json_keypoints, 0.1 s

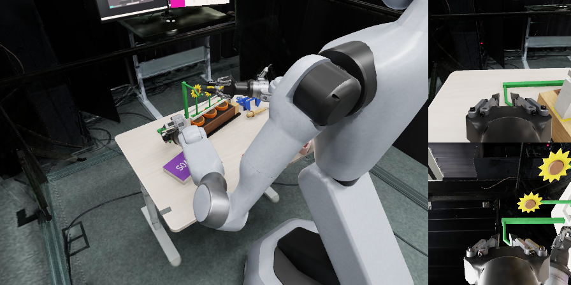R 524 145 291, 64 77 0, 0 0 -100, 22. L 636 289 51, 87 1 -49, 2 -100 0, 24. Camera -252 611 825, 62 -41 -67, -56 -83 -1
{"right": {"points": [446.8, 53.5, 291.1, 523.8, 145.5, 312.0, 524.0, 145.3, 270.1]}, "left": {"points": [532.0, 287.7, 110.1, 636.8, 267.1, 51.1, 636.1, 311.5, 51.0]}}

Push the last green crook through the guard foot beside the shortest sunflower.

{"right": {"points": [446.8, 53.5, 291.0, 523.8, 145.5, 312.6, 524.0, 145.3, 269.4]}, "left": {"points": [537.6, 283.9, 107.3, 642.8, 264.7, 48.2, 641.3, 309.9, 48.2]}}
